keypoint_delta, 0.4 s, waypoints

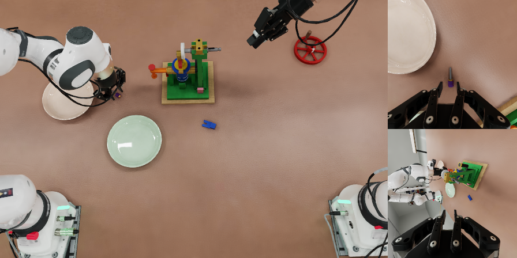R 160 708 507, -68 61 -42, 58 79 20, 27. L -318 1010 496, 2 100 -1, 66 -1 76, 42. Camera 1039, -2 94 33, 100 2 0

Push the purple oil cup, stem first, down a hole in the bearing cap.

R500500500502503501497496499 L502513502504499502498499495
